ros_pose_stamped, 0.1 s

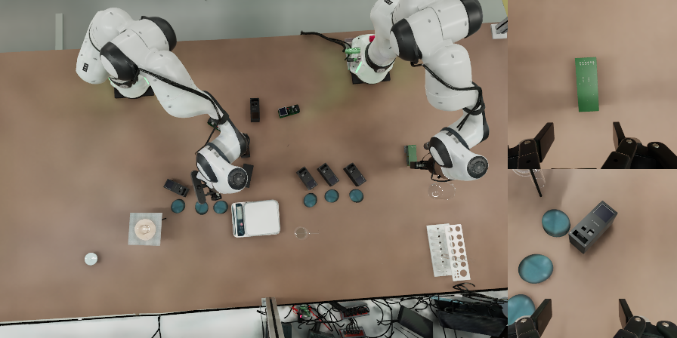R 472 -215 108, -6 -39 -92, -97 -20 15, 78. L 460 651 116, -12 1 -99, 4 100 0, 68. Camera 584 -39 1525, -11 1 -99, 7 100 0
right_pose: {position: {x: 0.4715, y: -0.2152, z: 0.1083}, orientation: {x: 0.769, y: -0.608, z: 0.097, w: 0.174}}
right_gripper: {position: 0.0783}
left_pose: {position: {x: 0.4602, y: 0.6514, z: 0.1162}, orientation: {x: -0.022, y: -0.998, z: -0.004, w: 0.062}}
left_gripper: {position: 0.0681}

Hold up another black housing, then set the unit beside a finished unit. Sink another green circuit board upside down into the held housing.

right_pose: {position: {x: 0.4653, y: -0.1817, z: 0.1057}, orientation: {x: 0.845, y: -0.511, z: 0.081, w: 0.138}}
right_gripper: {position: 0.0779}
left_pose: {position: {x: 0.4526, y: 0.6510, z: 0.1153}, orientation: {x: -0.011, y: -0.998, z: -0.003, w: 0.057}}
left_gripper: {position: 0.0687}
